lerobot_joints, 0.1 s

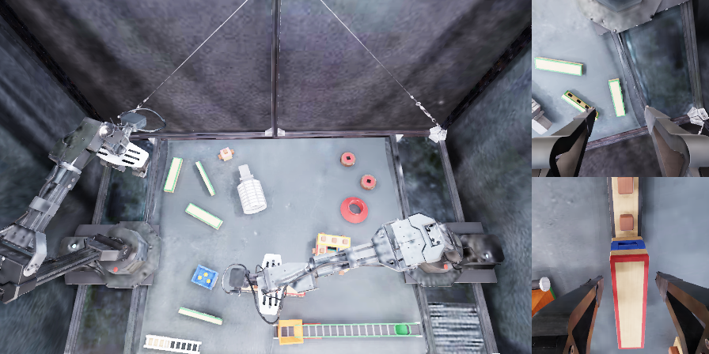R joints 12 32 -14 0 70 18, -103 19 56, 0 2 -100, 100 -10 0, 50. L joints 69 -29 27 0 91 -2, 189 402 236, 0 0 -100, 34 94 0, 56. Camera -188 18 1056, 40 2 -92, 0 -100 -2
{"right_j1.pos": 11.6, "right_j2.pos": 31.9, "right_j3.pos": -13.9, "right_j4.pos": -0.3, "right_j5.pos": 70.1, "right_j6.pos": 18.1, "right_grip.pos": 85, "left_j1.pos": 69.1, "left_j2.pos": -28.7, "left_j3.pos": 27.1, "left_j4.pos": 0.3, "left_j5.pos": 91.2, "left_j6.pos": -1.6, "left_grip.pos": 95}

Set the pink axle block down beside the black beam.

{"right_j1.pos": 11.7, "right_j2.pos": 31.5, "right_j3.pos": -14.7, "right_j4.pos": -0.5, "right_j5.pos": 70.3, "right_j6.pos": 18.2, "right_grip.pos": 94, "left_j1.pos": 68.7, "left_j2.pos": -28.4, "left_j3.pos": 27.0, "left_j4.pos": 0.3, "left_j5.pos": 90.9, "left_j6.pos": -1.6, "left_grip.pos": 95}
